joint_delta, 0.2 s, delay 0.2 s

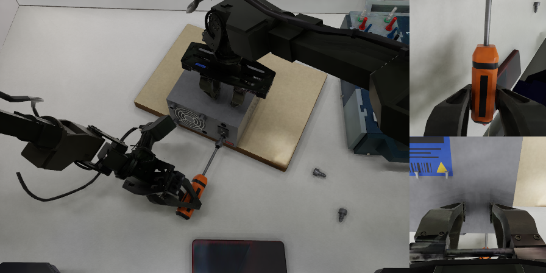R joints 34 27 -1 -1 63 60, 377 -18 124, 2 2 -100, -43 -90 -3, 29. L joints -21 22 49 -76 48 69, 198 50 58, -22 -70 -68, -30 -62 73, 24. Camera 22 -6 677, 44 4 -89, 2 -100 -4

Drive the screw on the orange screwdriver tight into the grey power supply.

R509506519497492510501 L500512486504501490476
